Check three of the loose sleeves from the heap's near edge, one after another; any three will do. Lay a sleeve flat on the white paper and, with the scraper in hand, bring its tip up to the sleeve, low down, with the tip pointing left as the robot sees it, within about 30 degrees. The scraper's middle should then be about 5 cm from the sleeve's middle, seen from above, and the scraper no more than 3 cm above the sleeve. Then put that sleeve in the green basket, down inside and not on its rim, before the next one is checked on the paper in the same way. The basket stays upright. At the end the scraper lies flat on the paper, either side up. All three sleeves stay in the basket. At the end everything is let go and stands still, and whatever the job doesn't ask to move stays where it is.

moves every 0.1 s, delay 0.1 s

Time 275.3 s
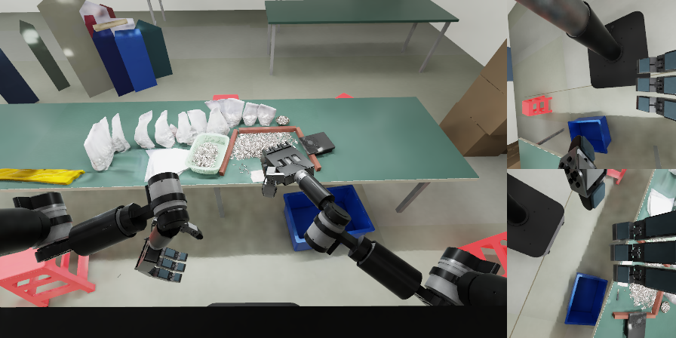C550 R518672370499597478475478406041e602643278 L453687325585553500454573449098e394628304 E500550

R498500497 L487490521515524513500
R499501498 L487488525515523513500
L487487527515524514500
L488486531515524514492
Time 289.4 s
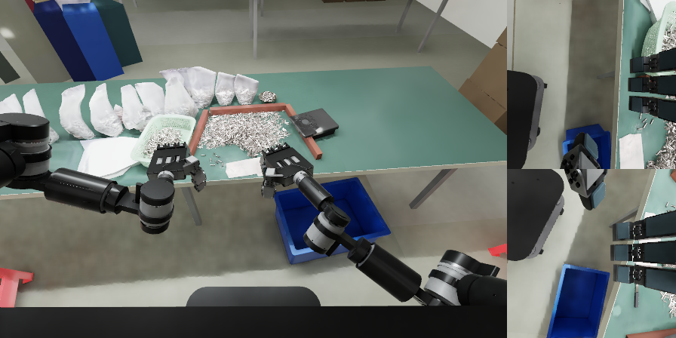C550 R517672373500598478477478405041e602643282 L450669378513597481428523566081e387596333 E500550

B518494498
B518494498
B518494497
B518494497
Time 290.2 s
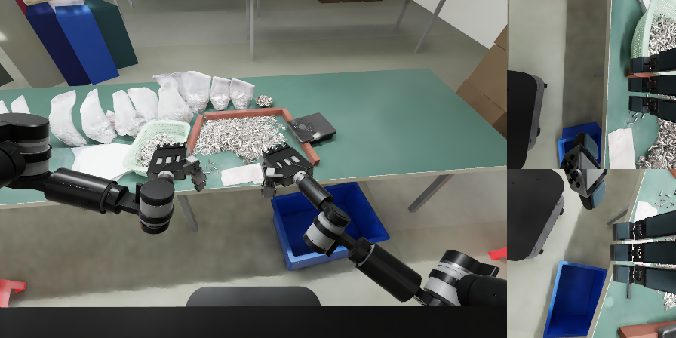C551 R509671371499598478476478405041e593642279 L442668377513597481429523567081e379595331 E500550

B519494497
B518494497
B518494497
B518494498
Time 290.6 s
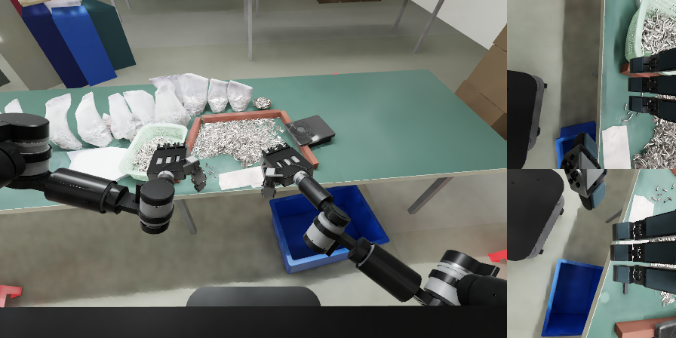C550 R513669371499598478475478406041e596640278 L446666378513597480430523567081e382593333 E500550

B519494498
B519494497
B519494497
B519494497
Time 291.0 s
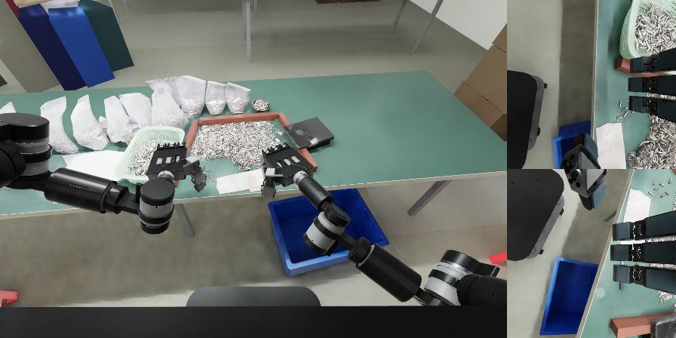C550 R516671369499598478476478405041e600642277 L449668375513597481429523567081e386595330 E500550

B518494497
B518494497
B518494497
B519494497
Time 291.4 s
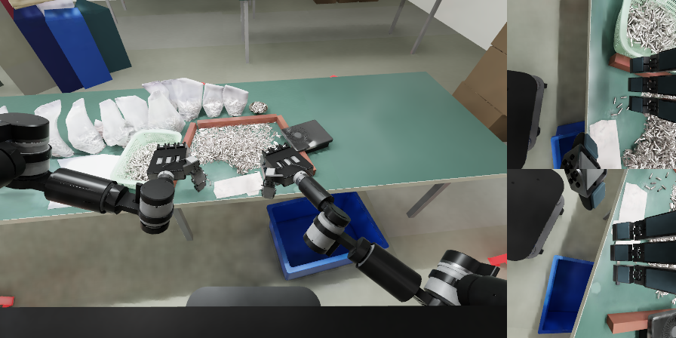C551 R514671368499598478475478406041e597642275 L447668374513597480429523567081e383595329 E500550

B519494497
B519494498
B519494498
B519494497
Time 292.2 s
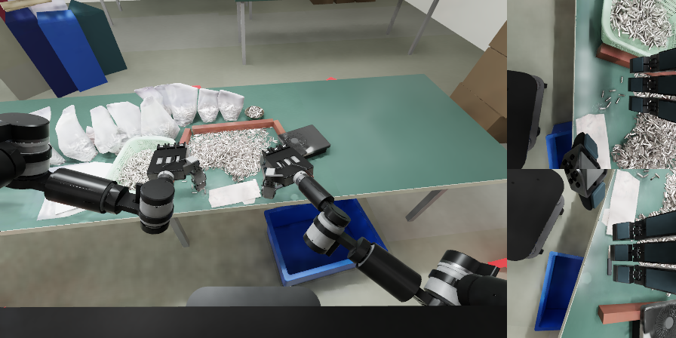C551 R514673368499598478476478405041e598644276 L446670373513597481429523567081e383596328 E500550

B519494497
B519494497
B519494497
B518494498
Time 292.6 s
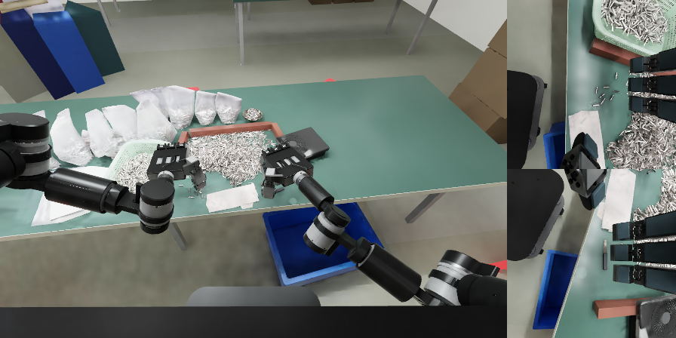C551 R515672366499598478476478405041e599643274 L448669372513597481429523567081e385596327 E500550

B518494498
B518494497
B519494497
B519494497
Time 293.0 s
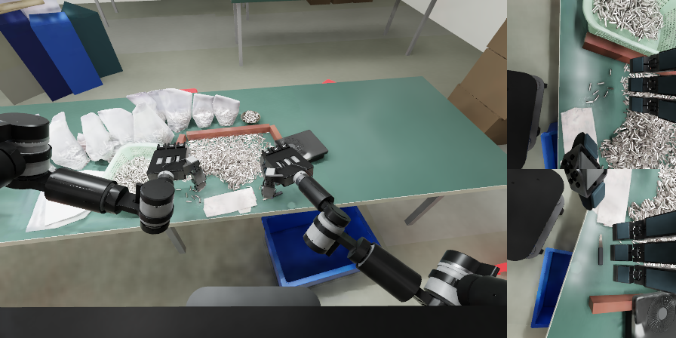C551 R515669365500598478476478405041e600639274 L448666371513597481429523566081e385592325 E500550

B519494497
B519494497
B519494497
B514496498
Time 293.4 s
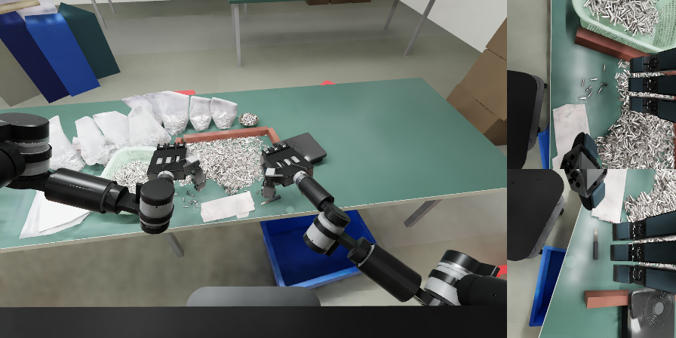C551 R512670368500598478477478405041e598641277 L445667373513597481428523566081e382593326 E500550

B509497499
hold
hold
hold
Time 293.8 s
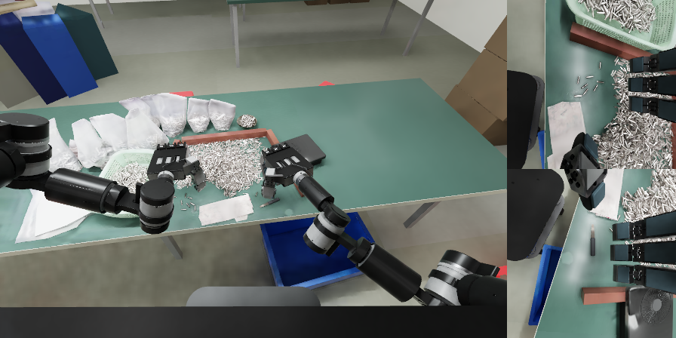C551 R514669370499598478476478405041e597640277 L447666376513597481429523567081e383592330 E500550

hold
R497506500
R494512501
R488524501
R483534502501500501500
R486532501
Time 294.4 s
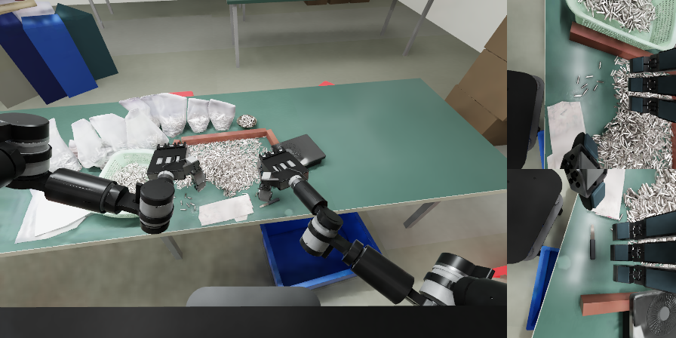C551 R510676370498597478475478406041e594639276 L447666375513597481429523567081e383592330 E500550

R492527501
R497521501
R500515501
R501508500
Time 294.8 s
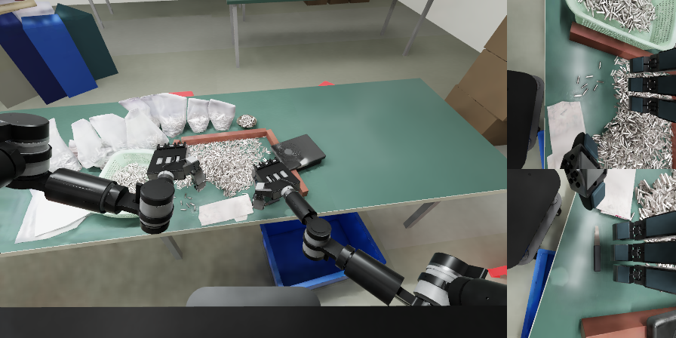C551 R506687370498597478476478405041e591639276 L447666375513597481429523567081e383592330 E500550

R502503501
hold
hold
hold
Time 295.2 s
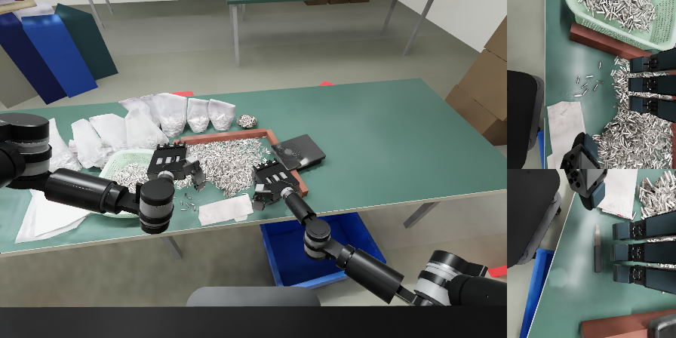C551 R506688370498598478476479405041e592639277 L447666375513597481429523567081e383592330 E500550

hold
R501503500
R501507499499499499500
R501509499
R500509500
R501509500
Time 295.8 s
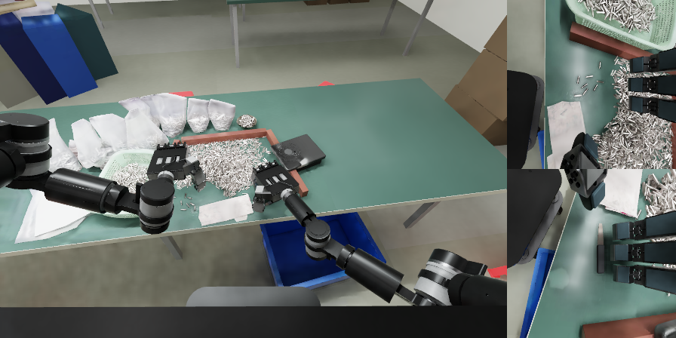C551 R506692370499597477477478405041e593639278 L447666375513597481429523567081e383592330 E500550

R501508501
R501505501
hold
hold
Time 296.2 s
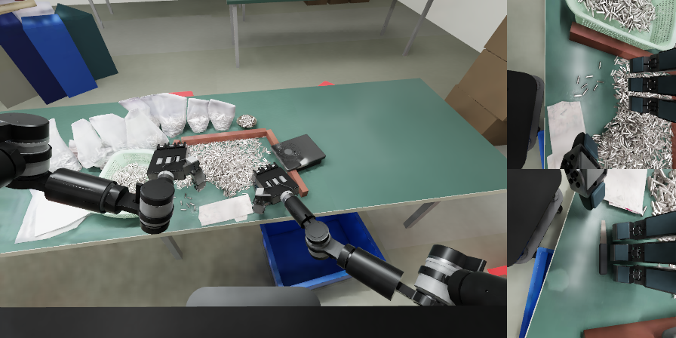C551 R507694370499597478477478405041e593639279 L447666375513597481429523567081e383592330 E500550

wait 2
R500503500
R500505500
R500503500
hold
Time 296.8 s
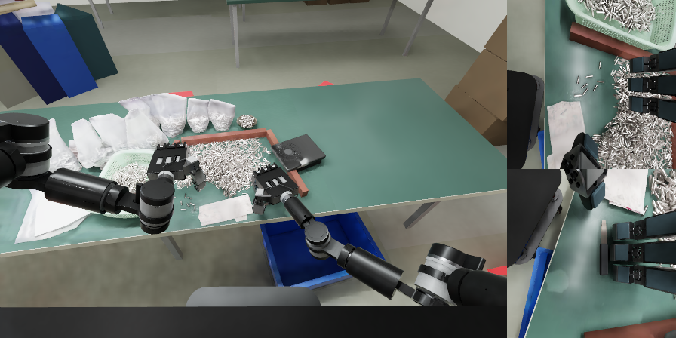C551 R506695370499597478477478405041e594639280 L447666375513597481429523567081e383592330 E500550

hold
hold
R500503500
R500506499500501500500
R500504497501504499500
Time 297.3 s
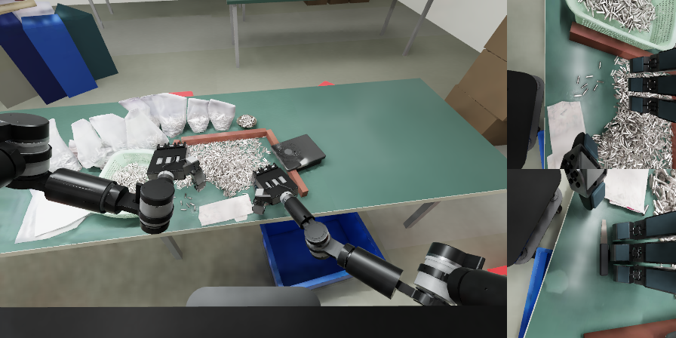C551 R506695370498598478476478405041e593638280 L447666375513597481429523567081e383592330 E500550

R499501495501507499500
R498501494500508500500
R498500493500509500500
R499500492500509500500
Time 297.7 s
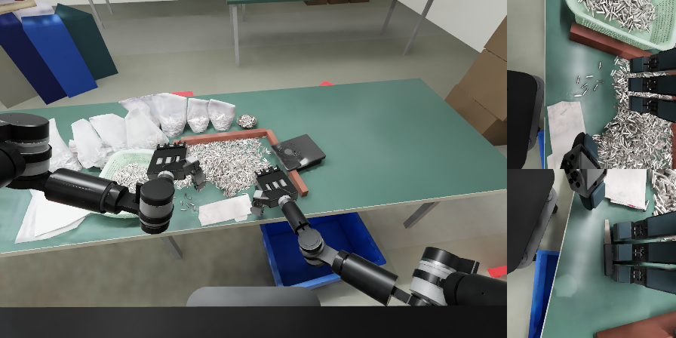C551 R507696368497598479464480409041e589638276 L447666375513597481429523567081e383592330 E500550

R498501491499508500500
R498501490500508500500
R498501488500508501500
R500501485500507500500
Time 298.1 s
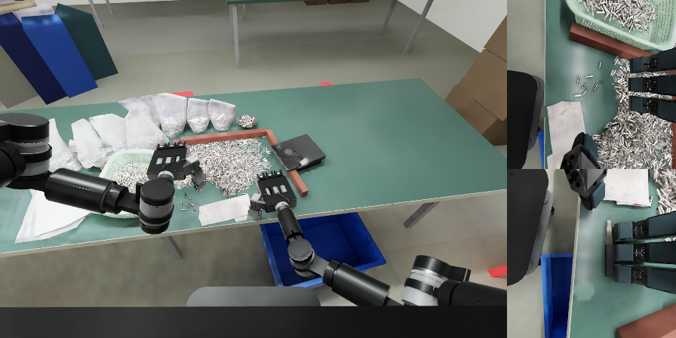C551 R506696364495598480453480414041e584638272 L447666375513597481429523567081e383592330 E500550

R500500483500505500500
R500500487500503500500
R500500491
R500495496
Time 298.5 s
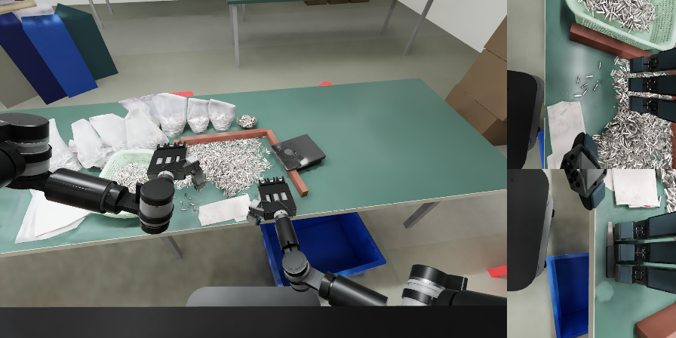C551 R506696359494598480449480416041e582638267 L447666375513597481429523567081e383592330 E500550

R500490499
R503490501501497499500
R505492502503493497500
R510497503508485493500
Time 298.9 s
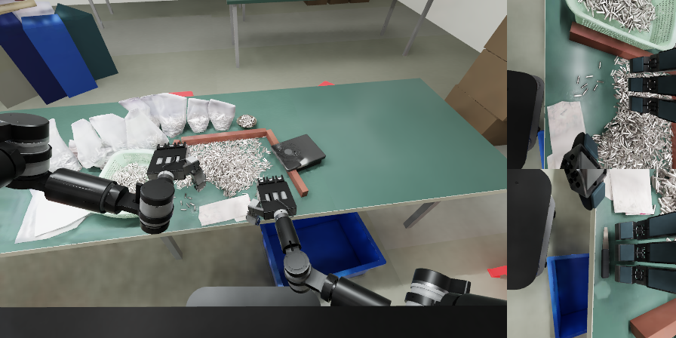C551 R506692358495598481452481414041e585639267 L447666375513597481429523567081e383592330 E500550

R515502504511478489500
R519504505513475487500
R520505505514473486500
R520504507513475487500
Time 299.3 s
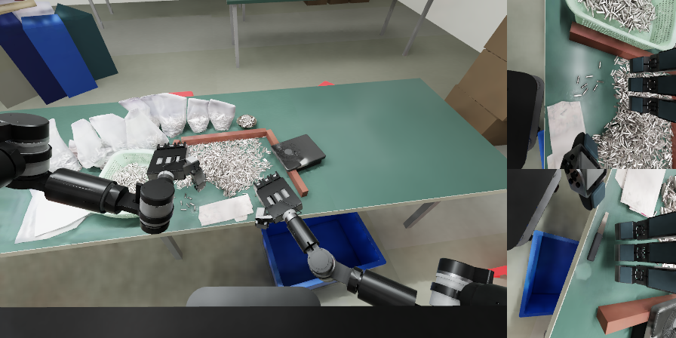C551 R513692360517598503487505401041e605640275 L447666375513597481429523567081e383592330 E500550

R519503507512478488500
R514502505509485491500e527491519
R509501504505492495500e514496506
R505501502502496497500
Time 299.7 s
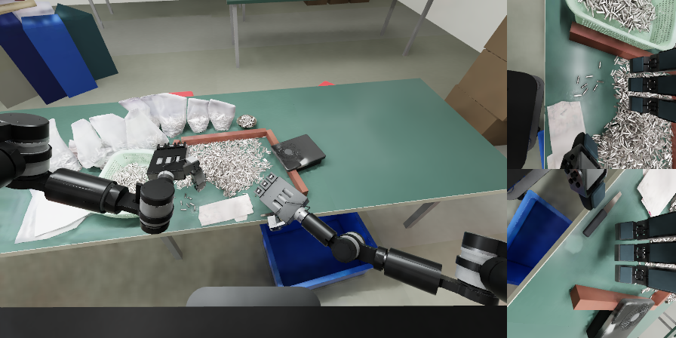C551 R519693362526594520512518402041e619637285 L447666375513597481429523567081e383592330 E500550

hold
hold
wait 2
R500503499503500501500
R501506498506500501500
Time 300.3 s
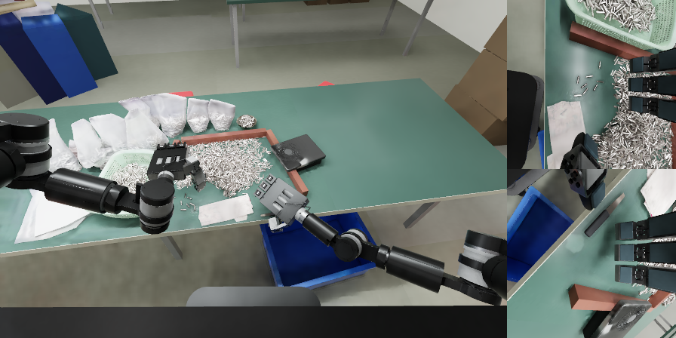C551 R518693362526594522513519403041e620637286 L447666375513597481429523567081e383592330 E500550

R501509499505500501500
R501513499e493504493
R500509500e494505490
R501505500500500499500
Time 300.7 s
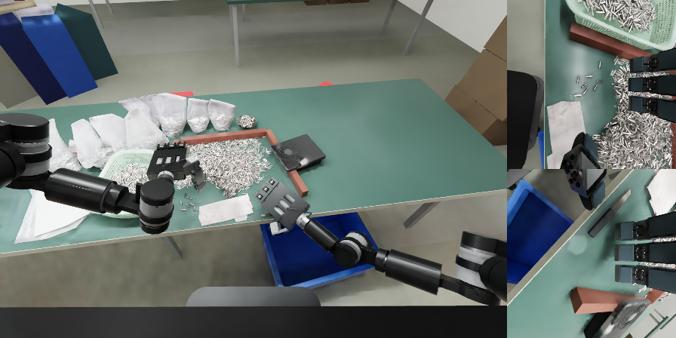C551 R519697362525593527513524404041e619637285 L447666375513597481429523567081e383592330 E500550

R500504500498500499489
R500503501498500499489
R500502500498500500489
R500502500498500500487e498503492
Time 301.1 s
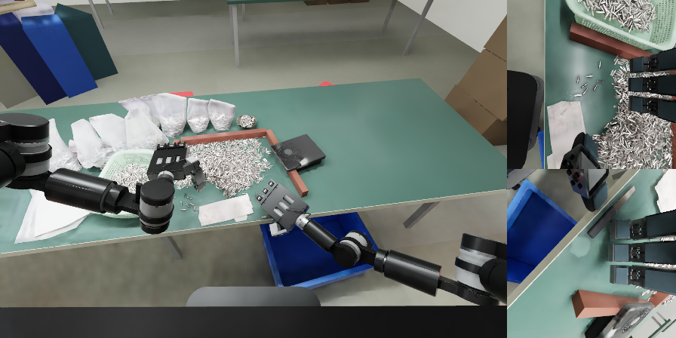C551 R519699361526593524513521403015e618638284 L447666375513597481429523567081e383592330 E500550

R501503500497500499500e497503491
R502503500497500499500
R501503499496500499494
R500503499495500499494
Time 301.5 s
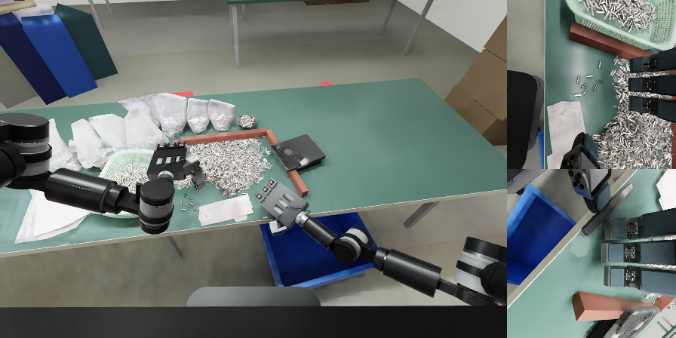C551 R519699362527594521513518402013e618638283 L447666375513597481429523567081e383592330 E500550

R500503499495500500500
R500503500496500500500
hold
hold
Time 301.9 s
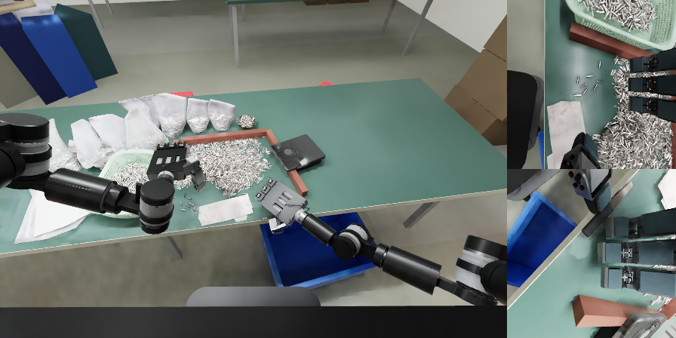C551 R519700362527595515513512402010e617638283 L447666375513597481429523567081e383592330 E500550

R500497499
R500494499
R500492500
R500491500
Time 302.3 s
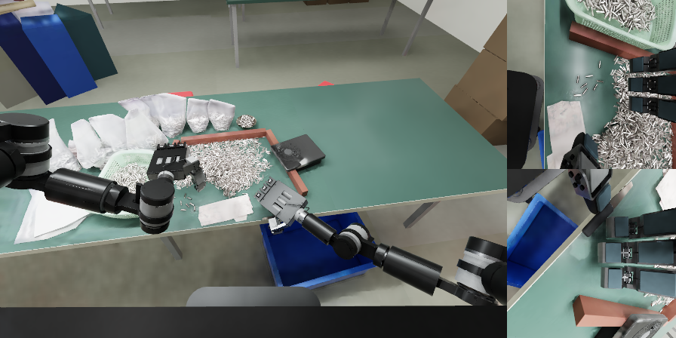C551 R519698361527595514513511401010e617638283 L447666375513597481429523567081e383592330 E500550

R498491503
R495491506501500500500
R490488512504500500500
R487486516505500501500
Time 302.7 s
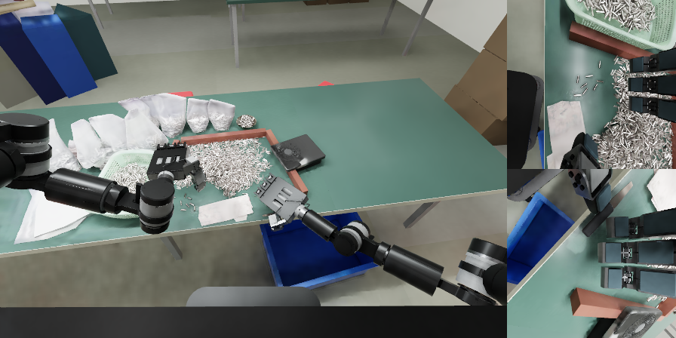C551 R518695363527595515513512402010e617638282 L447666375513597481429523567081e383592330 E500550

R488488513504500501500
R492492509
R496496504
hold
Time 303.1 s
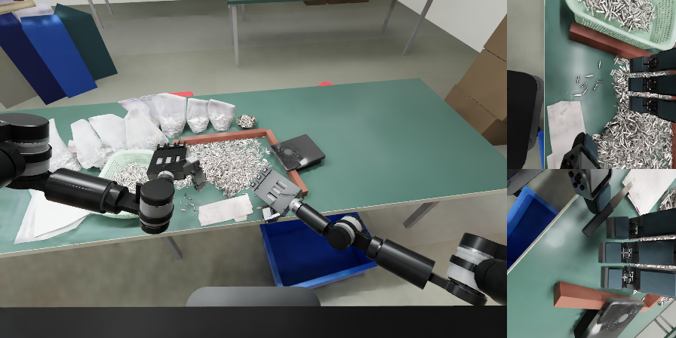C551 R514690368526595519513516402010e613638285 L447666375513597481429523567081e383593330 E500550

hold
hold
L501505498
L503510496
L506521491500501501518
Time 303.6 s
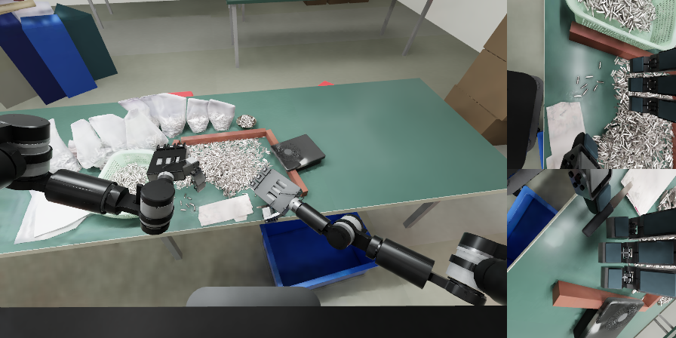C551 R514690368526595519513516402010e613638285 L446667375513597481429522566081e384594329 E500550

L510530487500502501518
L509531486499502500512e509525487
L507529487499501500508e507523487
L503524490
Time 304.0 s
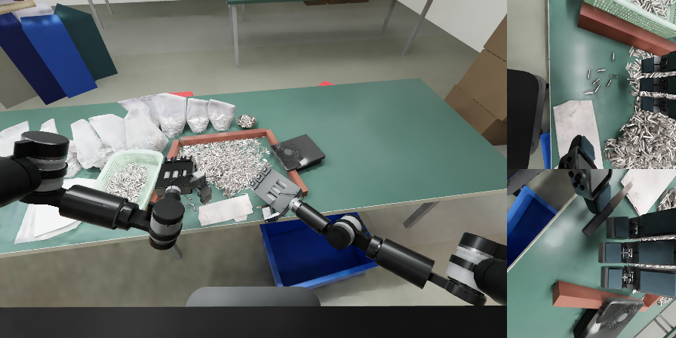C551 R514690368526595519513516402010e613638285 L450680370511597480430522568106e388602325 E500550

L501520491
L499516493
L499513494
L499507497
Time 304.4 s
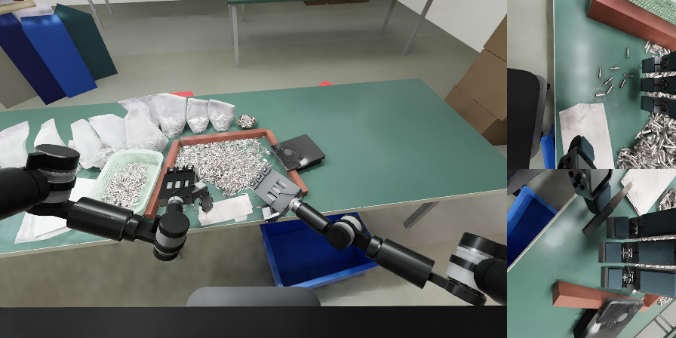C551 R514690368526595519513516402010e613638285 L450687367512597480430522568105e390607322 E500550

L500502499
hold
hold
L501501496
L502502492
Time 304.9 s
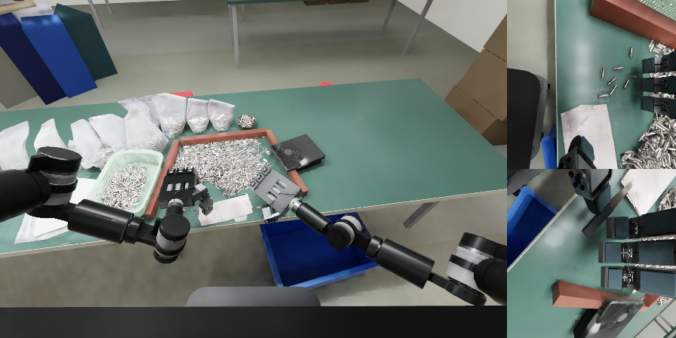C551 R514690368526595519513516402010e613638285 L450688366511597480430522568105e390608322 E500550

L502503491
L502504491501499500500
L501506495
L499508498
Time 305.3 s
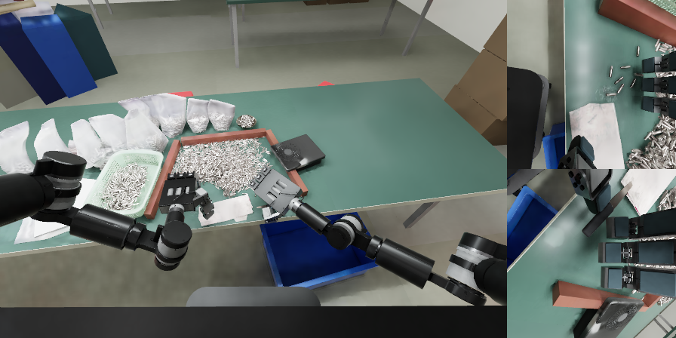C551 R514690368526595519513516402010e613638285 L451689363512597481429522567105e391609320 E500550

L495506499
L492504499
L495504500
L498505501
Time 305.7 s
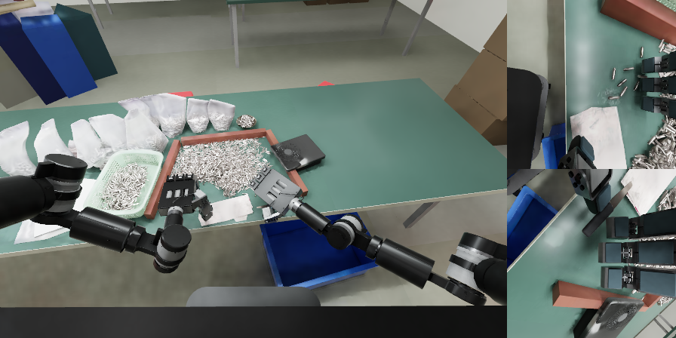C551 R514690368526595519513516402010e613638285 L449691363512597481430522568105e391610319 E500550

L500503500
hold
hold
hold
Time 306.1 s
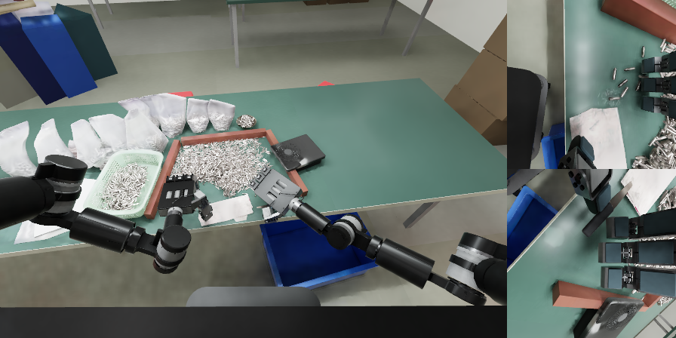C551 R514690368526595519513516402010e613638285 L449691363513597481430522568105e390610319 E500550

L498500507499501500492
L497499515499501499492
L498499515500500499494
L499500512500500500492
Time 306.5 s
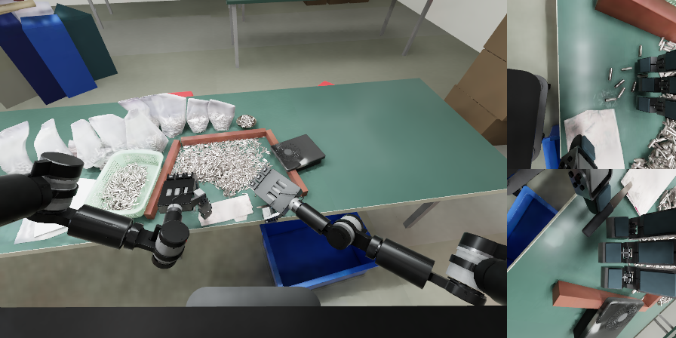C551 R514690368526595519513516402010e613638285 L449692366512597480431523568092e389609320 E500550

L499500511500500500494
L499501511500500500492
L499503511500500500494
L499504511500500500492
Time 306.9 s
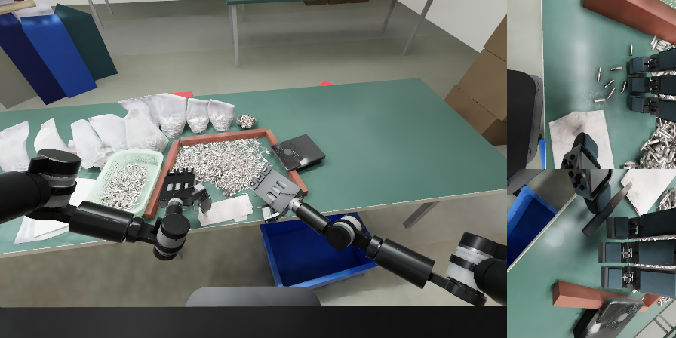C551 R514690368526595519513516402010e613638285 L448693371512597480431523568070e389608321 E500550

L499504509500500500495
L499504508500500500492
L499504508500500500493
L499504508500500500492
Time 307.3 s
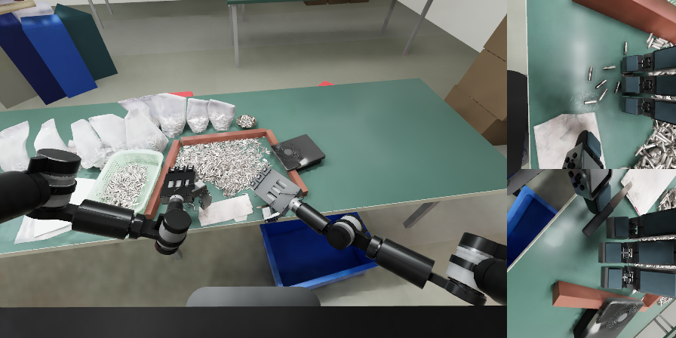C551 R514690368526595519513516402010e613638285 L447694375512597480431523568053e389608321 E500550

L500503508500500500494
L500502508500500500493
L499503508500500500494
L499503508500500500491
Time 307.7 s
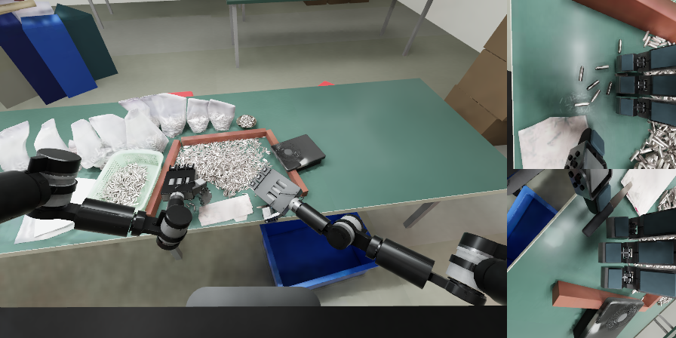C551 R514690368526595519513516402010e613638285 L447695378511597480430522568041e390608321 E500550

L500502505500500500494
L500500504500500499493
L500494502
L500489501
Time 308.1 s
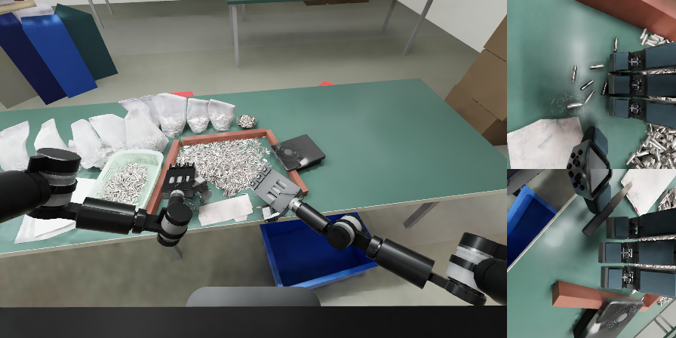C551 R514690368526595519513516402010e613638285 L447695380513597479431523568030e389607322 E500550

L505486501
L509485502
L512487502
L513490502
